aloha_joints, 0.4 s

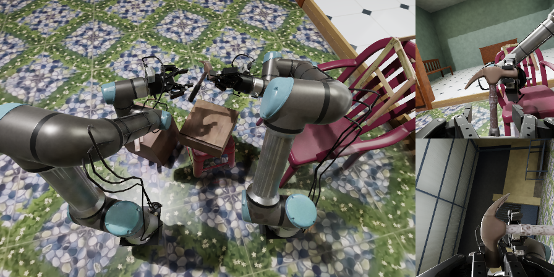R joints 80 -58 88 33 -24 23, 485 -12 644, -2 93 35, 12 35 -93, 23. L joints 74 -76 123 -214 -142 -156, 505 78 615, 34 -93 -13, -92 -31 -24, 62. Camera -114 32 1247, 47 -3 -88, -4 -100 1
[1.283, -1.334, 2.152, -3.743, -2.481, -2.716, 0.70, 1.392, -1.019, 1.541, 0.570, -0.414, 0.396, 0.26]

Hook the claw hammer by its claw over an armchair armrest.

[1.286, -1.339, 2.154, -3.736, -2.484, -2.714, 0.70, 1.383, -1.029, 1.545, 0.559, -0.421, 0.411, 0.00]
